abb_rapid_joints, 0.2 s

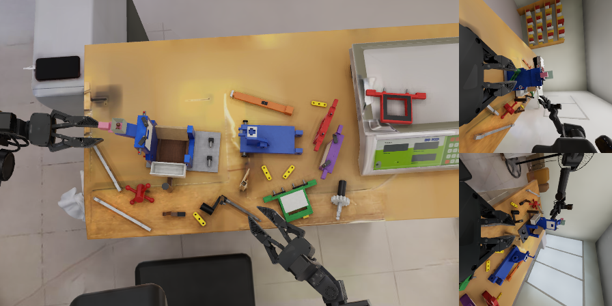R joints 78 -28 -45 -146 -31 -8 35, 260 -256 109, 73 60 -34, 67 -72 18, 27. L joints -47 44 -44 -67 48 -12 -82, 493 136 120, -7 -99 -14, -99 9 -12, 29. Camera 206 -187 1113, 21 -1 -98, -6 -100 0
T_ROB_R: MoveAbsJ [78.1,-28.5,-45.0,-145.8,-30.6,-8.4,34.8], vmax, fine, tool0;
T_ROB_R: g_MoveTo 27.2;
T_ROB_L: MoveAbsJ [-46.7,44.2,-44.4,-67.4,48.5,-12.5,-82.3], vmax, fine, tool0;
T_ROB_L: g_MoveTo 28.9;

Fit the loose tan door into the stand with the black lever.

T_ROB_R: MoveAbsJ [75.5,-31.9,-42.0,-143.5,-27.6,-10.0,35.6], vmax, fine, tool0;
T_ROB_R: g_MoveTo 26.0;
T_ROB_L: MoveAbsJ [-45.7,49.9,-42.8,-72.2,49.0,-12.8,-81.6], vmax, fine, tool0;
T_ROB_L: g_MoveTo 29.5;
